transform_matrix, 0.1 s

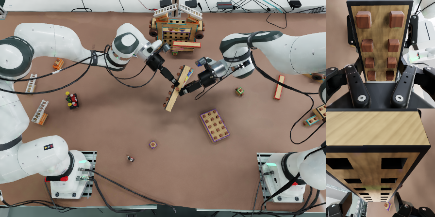R 323 -9 187, -42 87 -24, 49 -1 -87, 75. L 362 3 205, -61 -71 -35, -50 0 87, 64. Camera -49 58 1044, 33 1 -95, 1 -100 -1
right matrix: 0.765 0.486 -0.423 0.323 0.487 -0.006 0.873 -0.009 0.422 -0.874 -0.242 0.187; gripper: 0.075
left matrix: 0.613 -0.497 -0.614 0.362 -0.708 -0.001 -0.706 0.003 0.351 0.868 -0.352 0.205; gripper: 0.064

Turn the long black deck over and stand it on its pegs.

right matrix: 0.765 0.486 -0.422 0.324 0.491 -0.016 0.871 -0.008 0.417 -0.874 -0.251 0.185; gripper: 0.035
left matrix: 0.612 -0.498 -0.614 0.362 -0.709 -0.001 -0.706 0.003 0.351 0.867 -0.354 0.205; gripper: 0.024
